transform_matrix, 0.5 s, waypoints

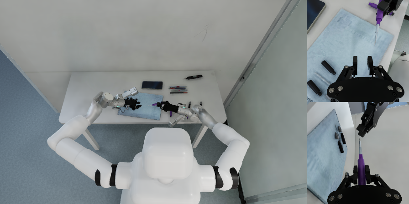R 515 17 107, 31 95 -6, 14 2 99, 14. L 507 152 114, 32 -70 -64, -91 -42 1, 19. Camera -152 49 1179, 54 0 -84, 2 -100 1
right matrix: -0.942 0.136 0.307 0.515 0.313 0.020 0.950 0.017 0.123 0.991 -0.062 0.107; gripper: 0.014
left matrix: 0.273 -0.908 0.319 0.507 -0.577 -0.420 -0.701 0.152 0.770 0.007 -0.638 0.114; gripper: 0.019

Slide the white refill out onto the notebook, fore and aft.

right matrix: -0.942 0.136 0.308 0.515 0.313 0.021 0.949 0.016 0.123 0.990 -0.063 0.107; gripper: 0.000
left matrix: 0.143 -0.975 0.171 0.496 -0.619 -0.223 -0.753 0.127 0.772 0.002 -0.635 0.123; gripper: 0.018
